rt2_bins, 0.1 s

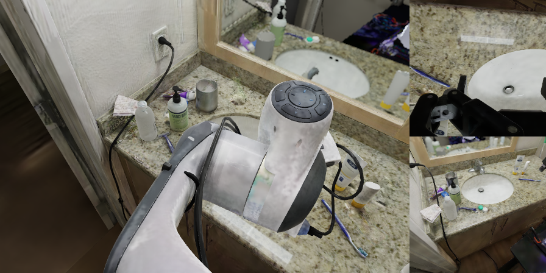R 352 43 246, 22 3 -98, 7 100 5, 89. Camera 3 -1 813, 55 33 -76, 51 -86 -1

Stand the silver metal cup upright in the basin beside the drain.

0 139 138 126 128 127 131 2
